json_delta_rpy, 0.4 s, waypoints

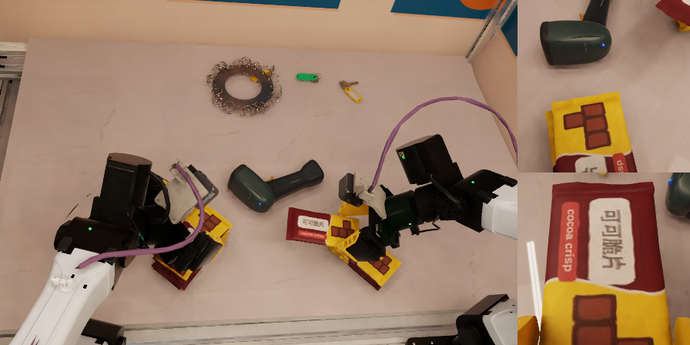R 197 -102 116, 13 68 -72, 97 -24 -5, 66. L 202 154 147, 44 -68 -59, -83 -55 1, 92. Camera -239 205 887, 58 -18 -80, -10 -98 14

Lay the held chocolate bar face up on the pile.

{"right": {"position": {"x": -34.5, "y": -23.5, "z": -13.3}, "rotation": {"roll": -0.8, "pitch": -1.7, "yaw": -14.7}, "grip": 0.27}, "left": {"position": {"x": -22.3, "y": 26.5, "z": -33.7}, "rotation": {"roll": 2.7, "pitch": 1.6, "yaw": 12.9}, "grip": 1.00}}
